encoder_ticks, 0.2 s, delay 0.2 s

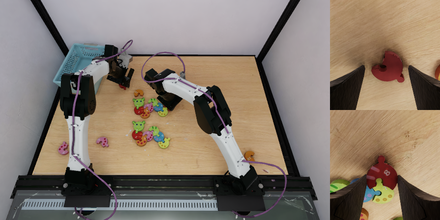R joints 41 139 116 -66 26 88, 385 -28 29, 30 -32 -90, -74 -68 -1, 49. L joints -6 137 107 -32 11 18, 535 227 20, 44 -22 -87, -45 -89 0, 73. Camera -119 -3 849, 50 0 -86, 0 -100 0
2515,3632,3372,1296,2339,3048,49,1975,3610,3269,1680,2169,2251,73

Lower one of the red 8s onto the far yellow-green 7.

2518,3620,3347,1315,2339,3113,37,1975,3610,3269,1680,2169,2251,73
